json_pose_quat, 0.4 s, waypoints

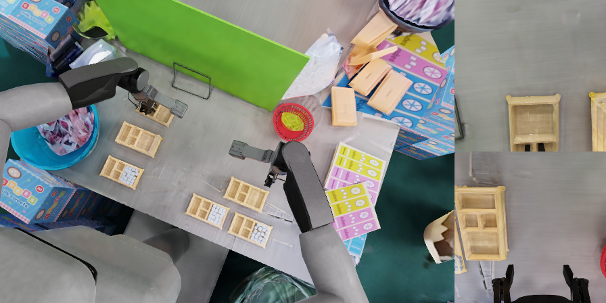R 387 -240 103, 0 0 -100, 100 0 0, 70. L 449 221 19, 0 0 -100, -100 6 0, 11. Camera 232 -151 1071, 16 7 -99, 38 -92 0
{"right": {"position": [0.387, -0.240, 0.103], "rotation": [0.001, -0.708, -0.706, 0.002], "gripper": 0.070}, "left": {"position": [0.449, 0.221, 0.019], "rotation": [0.001, 0.684, -0.729, -0.002], "gripper": 0.011}}

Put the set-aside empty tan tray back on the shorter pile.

{"right": {"rotation": [0.001, -0.707, -0.707, 0.002]}, "left": {"position": [0.449, 0.221, 0.023], "rotation": [0.001, 0.684, -0.730, -0.002], "gripper": 0.000}}
